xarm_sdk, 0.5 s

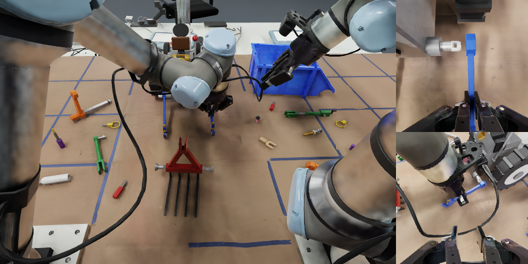R 432 -227 207, 22 54 -81, 93 -37 1, 33. L 490 -86 49, 33 -1 -94, 0 -100 1, 9. Camera -127 -1 562, 71 -5 -70, -5 -100 1
right.set_servo_cartesian([431.7, -227.1, 206.6, 179.4, -35.4, 68.7])
right.set_gripper_position(325)
left.set_servo_cartesian([490.4, -85.7, 49.3, 179.7, -19.3, -0.1])
left.set_gripper_position(85)

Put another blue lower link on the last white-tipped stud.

right.set_servo_cartesian([431.4, -227.1, 206.4, 179.4, -35.4, 68.6])
right.set_gripper_position(320)
left.set_servo_cartesian([489.6, -81.8, 48.2, 180.4, -19.3, -1.0])
left.set_gripper_position(0)
